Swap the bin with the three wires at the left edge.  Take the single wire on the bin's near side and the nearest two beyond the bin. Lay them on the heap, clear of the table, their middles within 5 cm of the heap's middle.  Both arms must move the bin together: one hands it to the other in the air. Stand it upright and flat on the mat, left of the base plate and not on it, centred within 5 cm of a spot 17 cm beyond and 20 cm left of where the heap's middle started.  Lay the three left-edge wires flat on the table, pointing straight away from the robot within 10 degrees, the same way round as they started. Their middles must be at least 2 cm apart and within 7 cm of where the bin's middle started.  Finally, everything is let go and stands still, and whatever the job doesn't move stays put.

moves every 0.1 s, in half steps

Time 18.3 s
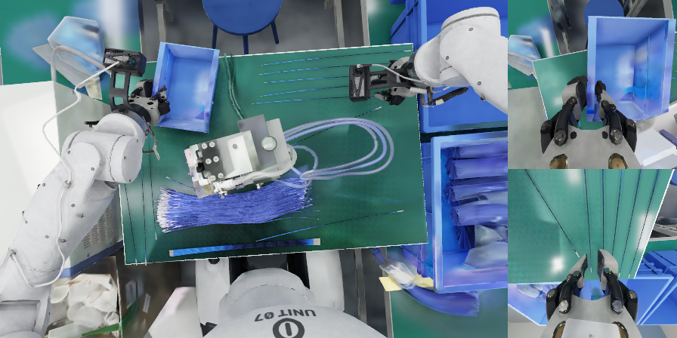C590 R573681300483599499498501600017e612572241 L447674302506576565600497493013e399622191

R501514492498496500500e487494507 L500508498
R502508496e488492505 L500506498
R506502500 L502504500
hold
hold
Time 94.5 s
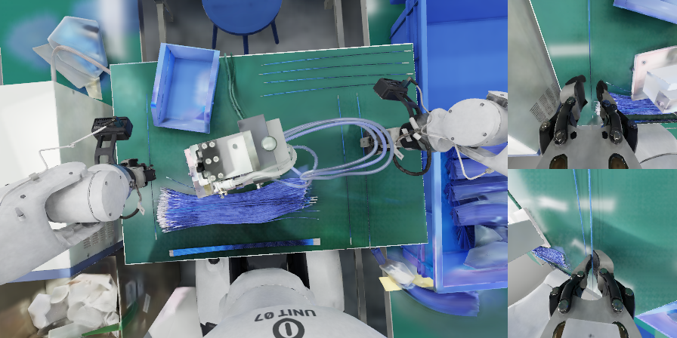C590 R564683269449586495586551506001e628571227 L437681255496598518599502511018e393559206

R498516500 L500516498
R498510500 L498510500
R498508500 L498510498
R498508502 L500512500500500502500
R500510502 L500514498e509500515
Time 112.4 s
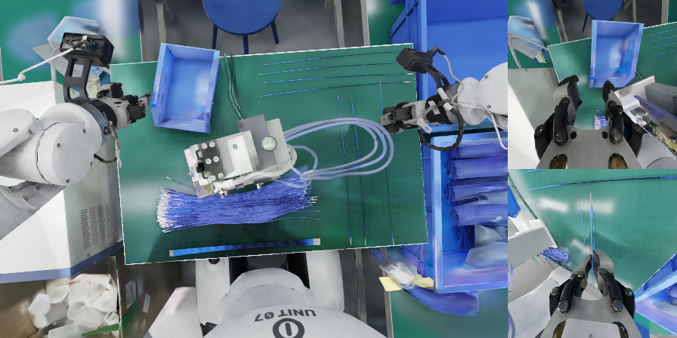C590 R571674280449586495586551507001e628568227 L443653292508586550600494494040e396551205

R501554490 L508542507502502506500
R501540492 L504530504502500506500
R500530496 L504526504
R500526496 L506524504
R500522496 L504524504
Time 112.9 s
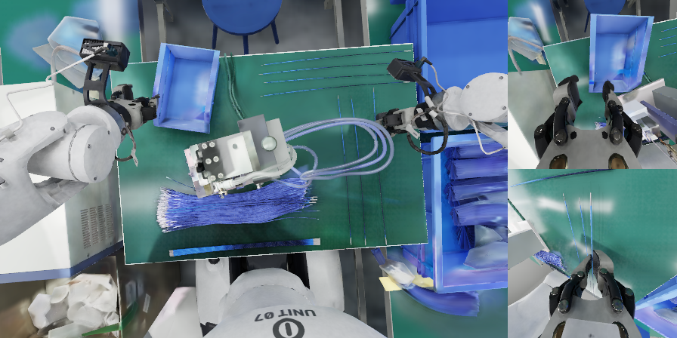C590 R571683278449586495586551507001e626572230 L445660294506586550600497494040e399553211

R500518498 L502520504
R500516498 L502516504
R500512498 L500510502
R500508498 L502510502
R500506500 L502512504
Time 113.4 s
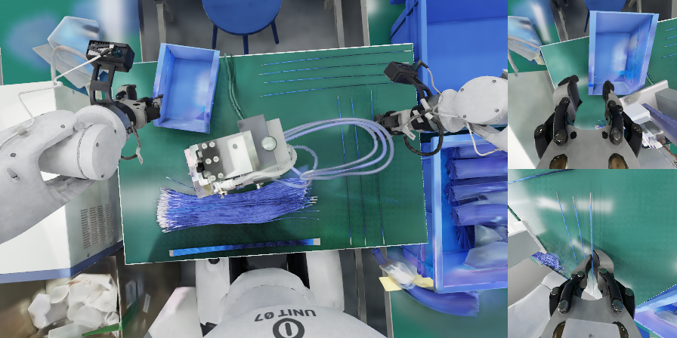C590 R571686278450586494586551507001e625573231 L446663294505586550600497494040e400554213

R500508500 L502514504
R500508500 L502510502
R500504500 L502504500
hold
hold
hold
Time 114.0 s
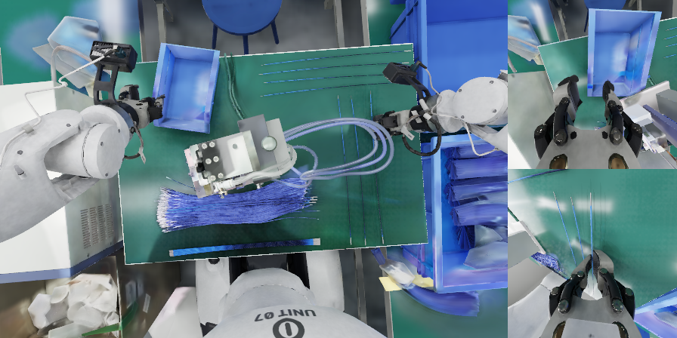C590 R570687278450586494586551507001e625574231 L446664295505586550600497494040e401556214

R502500500500502502514 L500514506502502502500
R502500500500502502507 L499526512
R502502500500500500508 L501544520
L504554528500502500500
L504550524
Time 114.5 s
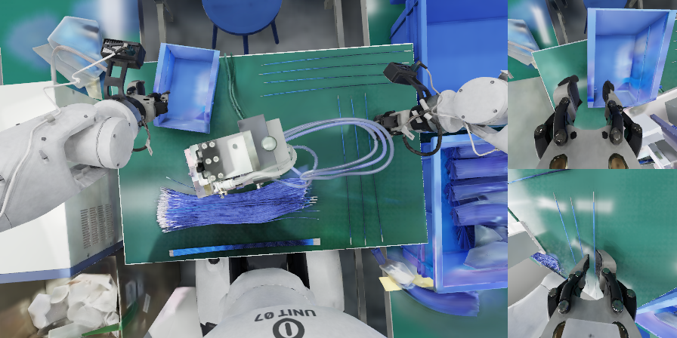C590 R571687278449586494586551507011e625574231 L447673299506586551600498492040e404560219

L501538516
R506490500 L499518508
R512482501 L500506502
R520466503500500500511
R526456502500500500511
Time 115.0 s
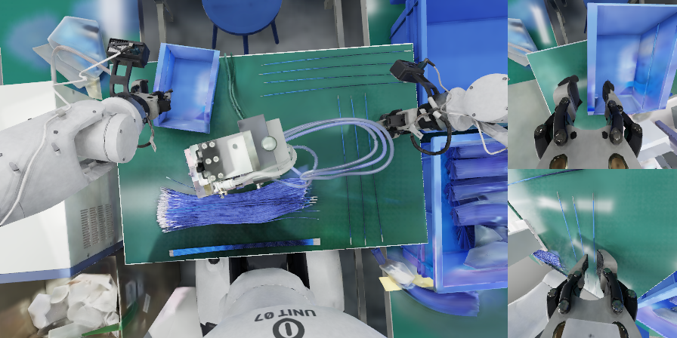C590 R573682278449586494586551507018e627572229 L447676301506586551600498492040e405562222

R530448504502502500514
R530446504502502500509
R528448504500500500512
R526452504500500500508
R518468503500500500505
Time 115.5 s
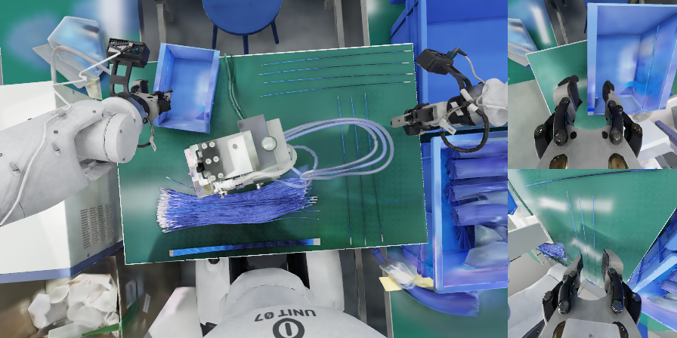C590 R580670279449586494586551506035e631568222 L447676301506586551600498492040e405562222

R512478503502500500505
R512480501
R508486501 L500500500500500500460
R504494500 L500500500500500500460
L500500500500500500473
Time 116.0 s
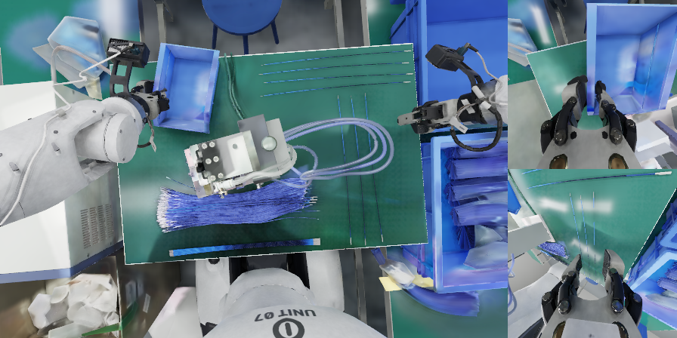C590 R582667279449586495586551507039e632567220 L447676301506586551600498492012e405562222

L500500500500500500489
L500500500500500500489
L500500500500500500489
L500490500
L500482500
L500478502
L498486502
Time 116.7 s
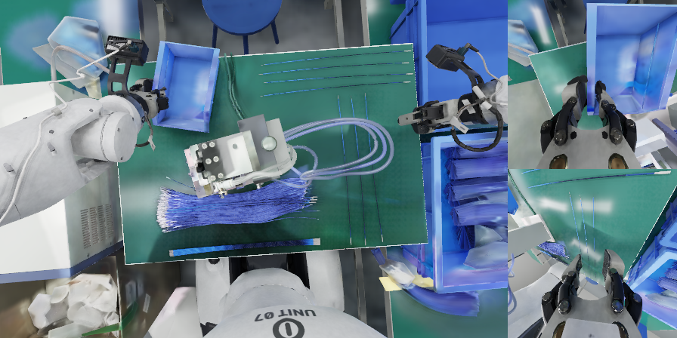C590 R582667279449586495586551507039e633567220 L447674301506586551600498492012e405561221

L498488500
L498486498
L498484500
L498484500
L498486500
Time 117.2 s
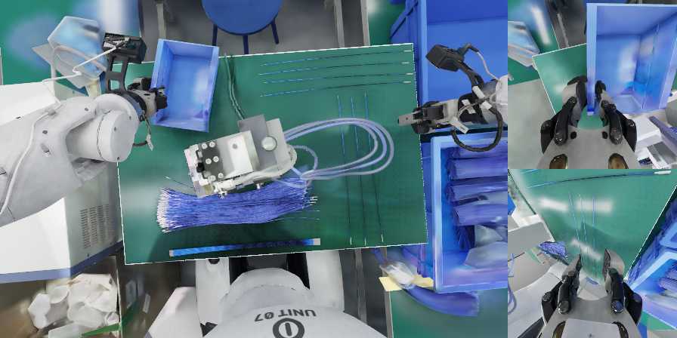C590 R582667279449586495586551507039e633567220 L447671301506586551600498492012e404559220

L498490500
L498494500
hold
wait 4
L486500493
L473500486
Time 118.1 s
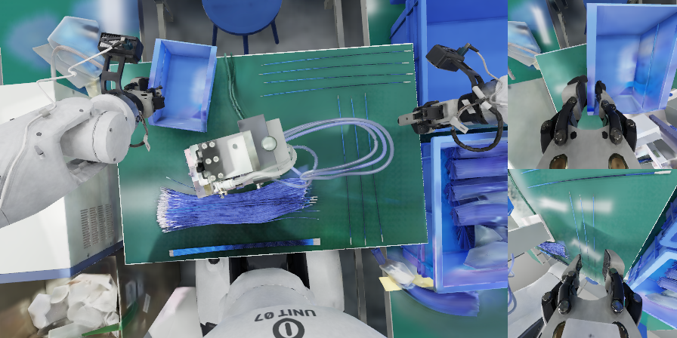C590 R582667279449586495586551507039e633567220 L445670300506586551600498492012e403559218

L454500477500496500490
L440498470
L446498472500496500490
L448500466
L449502458500496500490
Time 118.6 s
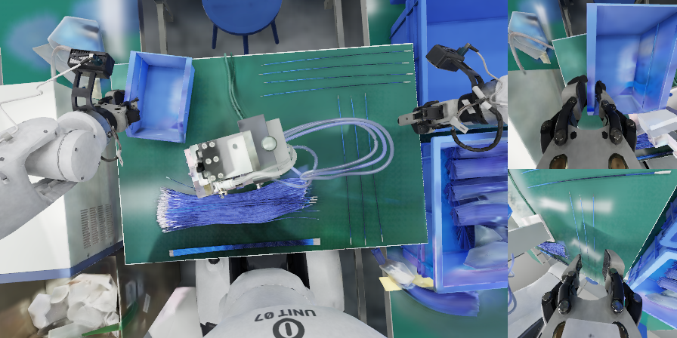C590 R582667279449586495586551507039e633567220 L432670293504586551600498495012e396558209

L447504456
L461506453
L475508452
L483510455e473516452
L487506463e479516458
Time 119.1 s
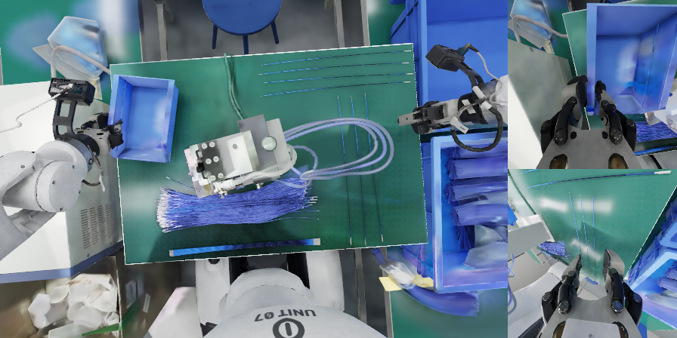C590 R582667279449586495586551507039e633567220 L424672282503586551600499496012e389560198

L491502479
L497506486
L497508486
L497510482
L497508486
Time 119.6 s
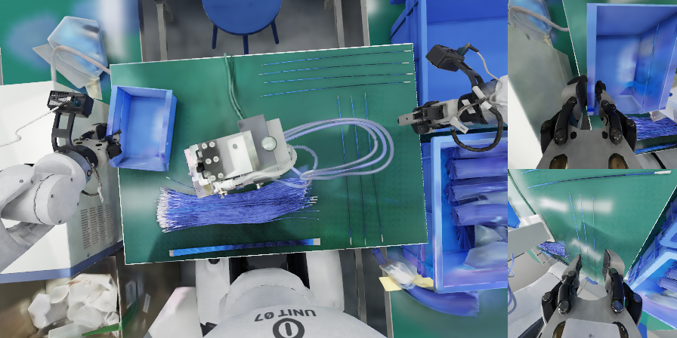C590 R582667279449586495586551507039e633567220 L422674276503586551600498497012e387561193

L497506488
L497506490
L498508494
L498510498
L500508498
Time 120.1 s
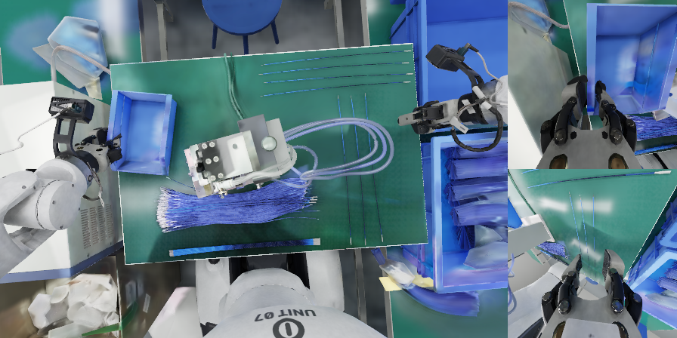C590 R582667279449586495586551507039e633567220 L422676274503586551600498497012e386562192

hold
hold
hold
L500500502500500500534
L498500502500498500534
L498500500500498500527
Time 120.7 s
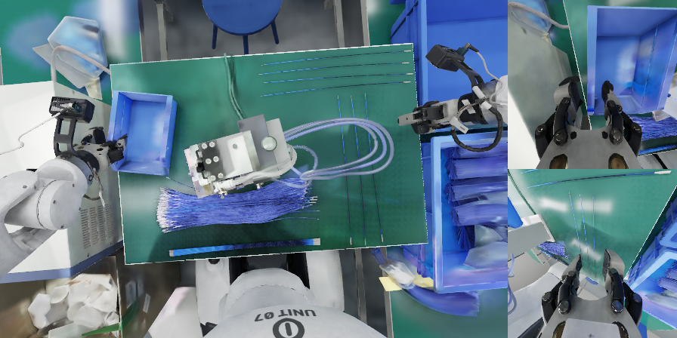C590 R582667279449586495586551507039e633567220 L422676275503586551600498497041e386562192

L500502498500500500508
hold
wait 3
L499486492
L497474488
L498442478
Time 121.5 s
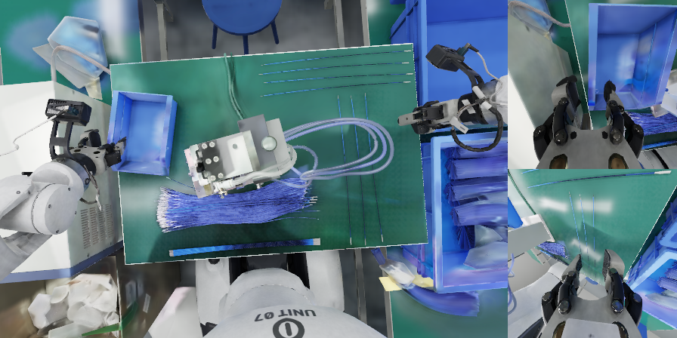C590 R582667279449586495586551507039e633567220 L421673272503586550600498497045e386561187

L496418470
L500404470
L500400472
L498418474
L491442485
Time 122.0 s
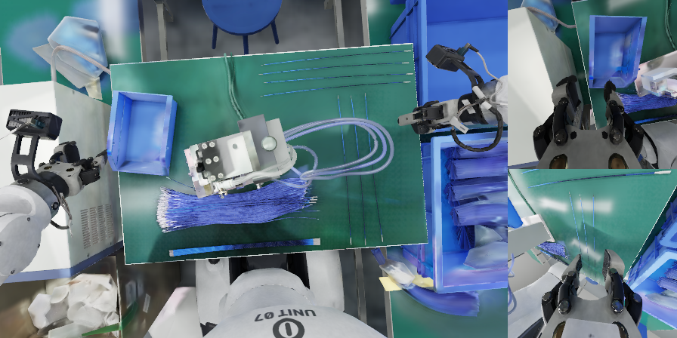C590 R582667279449586495586551507039e633567220 L420654264503586551600497498045e387551171

L499476492e507482482
L500490500e501500492
hold
hold
hold
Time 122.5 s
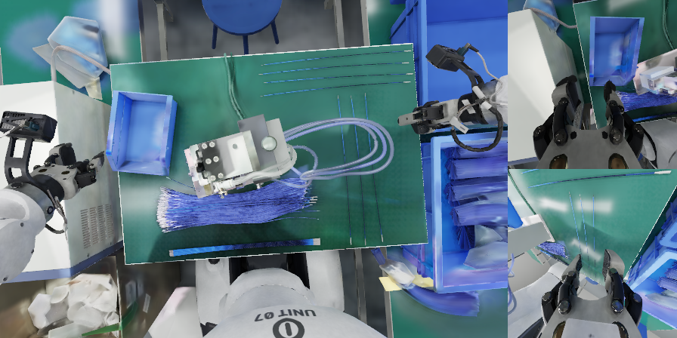C590 R582667279449586495586551507039e633567220 L420652263503586551600498498045e388549169

hold
hold
hold
hold
hold
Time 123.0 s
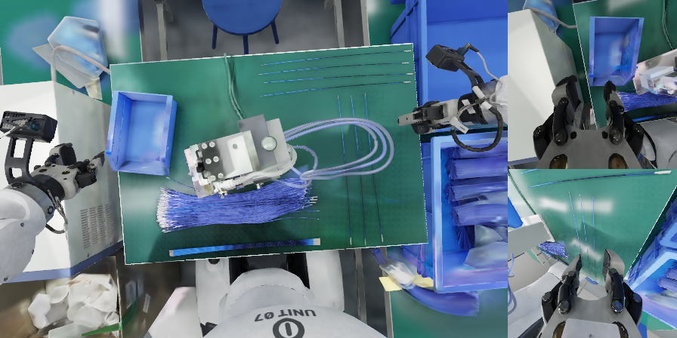C590 R582667279449586495586551507039e633567220 L420652263503586551600498497045e388549169

hold
hold
hold
hold
hold
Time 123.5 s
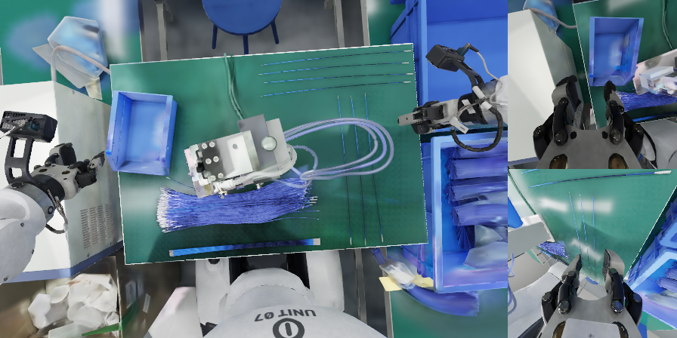C590 R582667279449586495586551507039e633567220 L420652264503586551600498497045e388549169

done
